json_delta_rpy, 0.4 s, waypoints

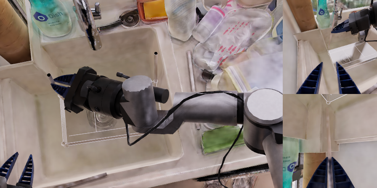R 489 202 80, 48 73 -49, -84 55 0, 8. L 295 293 119, 85 -31 -42, -34 -94 1, 30. Camera 188 22 910, 26 -5 -96, -19 -98 0

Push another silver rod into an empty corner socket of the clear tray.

{"right": {"position": {"x": -2.8, "y": -0.8, "z": -10.7}, "rotation": {"roll": 0.0, "pitch": 0.1, "yaw": -0.1}, "grip": 0.00}, "left": {"position": {"x": 0.0, "y": -0.1, "z": 0.0}}}
